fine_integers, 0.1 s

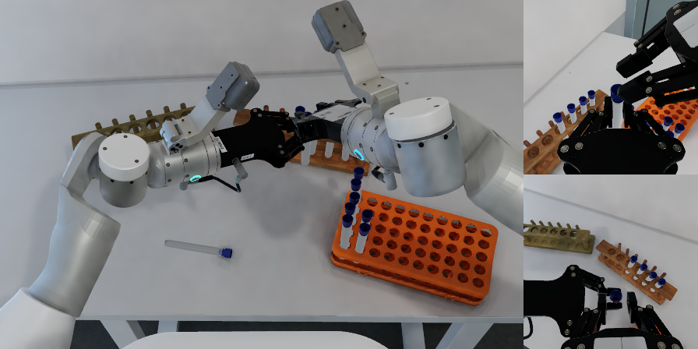R 532 -37 265, 69 35 -64, 45 -89 0, 25. L 541 -30 225, 43 -87 -23, -90 -44 0, 12. Camera 24 7 878, 56 3 -83, 1 -100 -3
53224,-3724,26537,-26027,-6203,-12226,2506,54060,-2964,22540,17447,-10790,13785,1175

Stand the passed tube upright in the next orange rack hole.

54193,-3179,25247,-26065,-6171,-12126,2181,54059,-2966,22547,17445,-10792,13778,0
